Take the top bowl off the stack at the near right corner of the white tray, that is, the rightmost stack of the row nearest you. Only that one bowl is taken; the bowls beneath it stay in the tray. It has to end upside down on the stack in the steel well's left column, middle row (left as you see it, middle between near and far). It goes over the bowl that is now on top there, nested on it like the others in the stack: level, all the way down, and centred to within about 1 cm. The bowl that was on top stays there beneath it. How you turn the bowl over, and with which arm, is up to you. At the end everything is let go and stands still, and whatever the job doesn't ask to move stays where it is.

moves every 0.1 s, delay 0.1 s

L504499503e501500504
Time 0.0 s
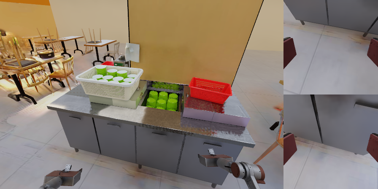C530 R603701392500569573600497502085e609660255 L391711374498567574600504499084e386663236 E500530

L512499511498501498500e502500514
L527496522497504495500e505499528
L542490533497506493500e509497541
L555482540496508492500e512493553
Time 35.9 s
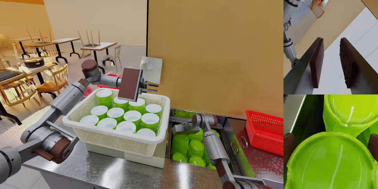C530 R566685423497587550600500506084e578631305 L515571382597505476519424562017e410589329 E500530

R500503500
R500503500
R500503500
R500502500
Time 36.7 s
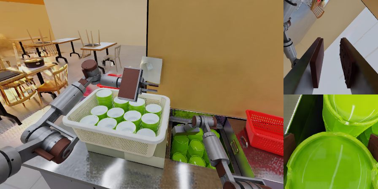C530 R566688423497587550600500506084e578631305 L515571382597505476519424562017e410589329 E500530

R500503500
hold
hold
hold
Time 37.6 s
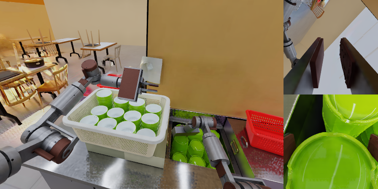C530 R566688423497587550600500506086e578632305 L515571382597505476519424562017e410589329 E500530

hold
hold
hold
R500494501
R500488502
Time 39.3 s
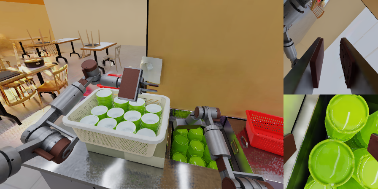C530 R566672423497587549600501506086e577629307 L515571382597505476519424562017e410589329 E500530

hold
hold
hold
hold
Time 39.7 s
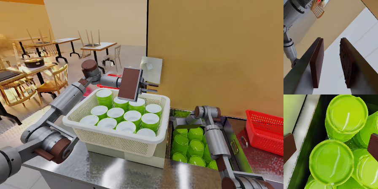C530 R567672423497587550600501506086e577629307 L515571382597505476519424562017e410589329 E500530

hold
hold
hold
hold
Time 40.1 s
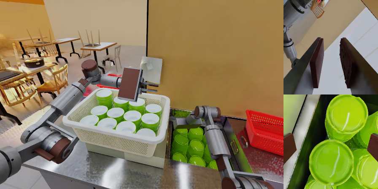C530 R567672423497587550600500506086e577629307 L515571382597505476519424562017e410589329 E500530

hold
hold
hold
hold
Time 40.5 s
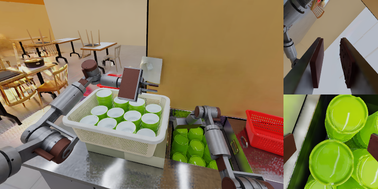C530 R567672423497587550600500506086e577629307 L515571382597505476519424562017e410589329 E500530

done
